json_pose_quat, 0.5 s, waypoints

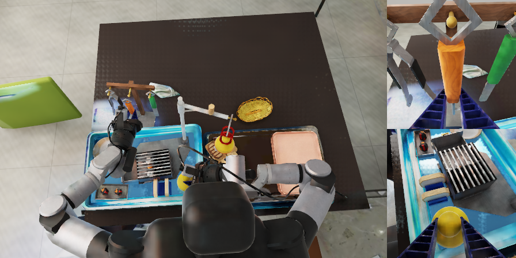R 290 50 153, 18 68 -71, 96 -26 0, 36. L 587 264 213, 93 -15 -33, -15 -99 1, 20. Camera 6 25 1356, 38 -2 -92, -7 -100 -1
{"right": {"position": [0.290, 0.050, 0.153], "rotation": [0.230, -0.736, -0.562, -0.300], "gripper": 0.036}, "left": {"position": [0.587, 0.264, 0.213], "rotation": [0.048, 0.813, -0.060, 0.577], "gripper": 0.020}}

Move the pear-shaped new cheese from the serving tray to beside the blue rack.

{"right": {"position": [0.290, 0.051, 0.147], "rotation": [0.232, -0.735, -0.562, -0.301], "gripper": 0.000}, "left": {"rotation": [0.048, 0.813, -0.061, 0.577], "gripper": 0.000}}
